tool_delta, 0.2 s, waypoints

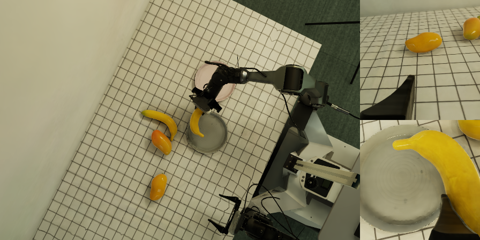R 87 1364 125, -30 81 -51, -76 12 64, 34. L 146 1305 -282, -87 33 37, 43 11 90, 100. Camera 1435, 0 100 6, 100 0 0

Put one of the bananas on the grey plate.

R512476521502498498493
